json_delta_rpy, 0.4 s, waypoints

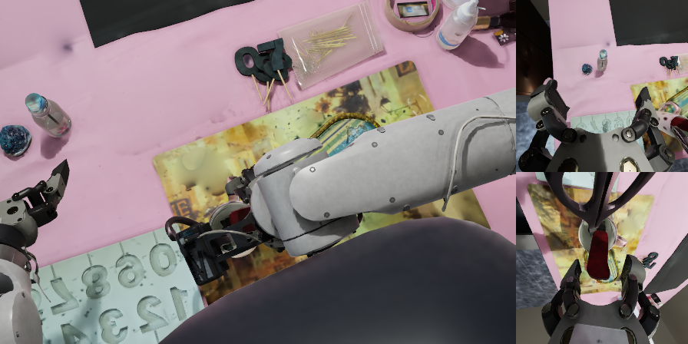R 310 -38 143, 15 15 -98, 98 6 17, 76. L 455 231 217, 79 -15 -59, -15 -99 4, 121. Camera 183 12 1005, 20 -8 -98, -38 -93 0

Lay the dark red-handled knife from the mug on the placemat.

{"right": {"position": {"x": -2.5, "y": 1.8, "z": -10.1}, "rotation": {"roll": 0.0, "pitch": 0.3, "yaw": -0.1}, "grip": 0.18}}
